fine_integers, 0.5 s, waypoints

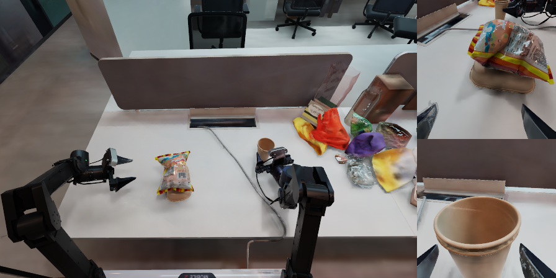R 506 -311 64, 96 25 -10, 25 -97 -1, 83. L 388 266 127, 35 -86 -38, -92 -39 3, 87. Camera -56 -69 853, 64 2 -77, 0 -100 -3
50591,-31118,6422,-21915,-2674,-19827,8336,38770,26555,12735,18341,-11955,12025,8702

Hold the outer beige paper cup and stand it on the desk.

52531,-30788,5938,-22130,-2488,-19648,7350,38770,26570,12728,18350,-11941,11995,8768
